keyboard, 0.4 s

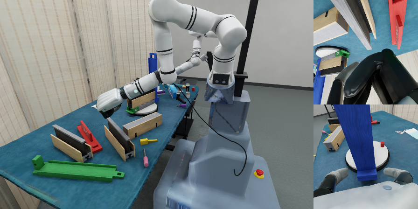R 17 348 1187, -54 43 -72, -75 14 64, 67, tips -4 83 136, -13 139 153, -15 87 76, -34 79 72, -51 80 66. L -211 315 653, -23 70 67, -95 -3 -30, 27, tips 2 92 123, 21 120 149, 21 87 84, 37 78 73, 54 80 67. Camera 486, 0 40 92, 100 1 0

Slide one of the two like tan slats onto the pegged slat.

R> z2 L> a19 f14 s51 i7 q7 l1 z8
